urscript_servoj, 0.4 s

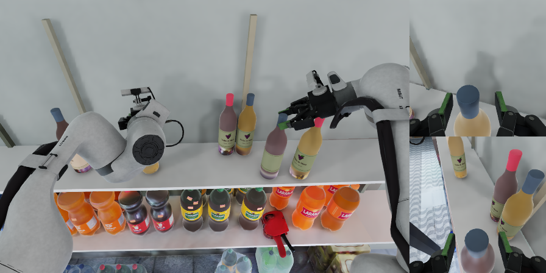R joints 20 2 -34 -77 58 84 -78, 583 -252 266, 22 81 -54, 96 -26 0, 60. L joints -16 -17 -2 -108 60 139 -64, 629 238 270, 89 31 -33, 32 -95 -1, 60. Camera -22 17 710, 77 -1 -64, -2 -100 -1
servoj([0.3429, 0.0293, -0.5918, -1.3384, 1.0206, 1.4744, -1.3533]) # right
rq_move(76) # right
servoj([-0.2846, -0.2936, -0.0310, -1.8773, 1.0386, 2.4326, -1.1233]) # left
rq_move(76) # left

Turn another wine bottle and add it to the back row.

servoj([-0.2618, -0.2948, -0.0452, -1.8810, 1.0866, 2.4343, -1.1792]) # left
rq_move(77) # left
